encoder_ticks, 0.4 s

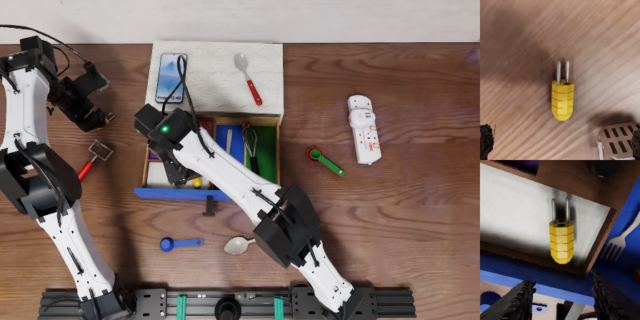R joints 49 131 124 -82 0 30, 299 85 116, 0 0 -100, 32 -95 0, 38. L joints 16 141 132 -77 10 61, 483 371 82, 12 -12 -99, -71 -71 0, 92. Camera 75 -21 866, 32 -1 -95, -1 -100 1
2606,3544,3462,1117,2049,2386,38,2229,3651,3551,1174,2159,2745,92

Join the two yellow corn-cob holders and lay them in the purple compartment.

2606,3544,3462,1117,2049,2386,38,2229,3650,3471,1220,2160,2746,44
